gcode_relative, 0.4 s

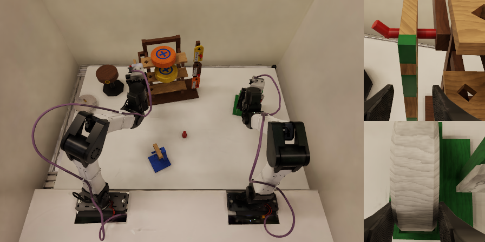R 453 -327 97, 85 -20 -48, -24 -97 -1, 34. L 503 182 211, 98 20 1, 20 -98 1, 34. Camera -166 -8 964, 50 -1 -86, 0 -100 1

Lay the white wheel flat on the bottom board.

T1 G91 G1 X-2.2 Y-1.1 Z29.5 A0.1 B-3.7 C-0.4 S0.0
T2 G91 G1 X-30.8 Y-2.6 Z-3.8 A-0.4 B1.0 C-2.1 S37.4
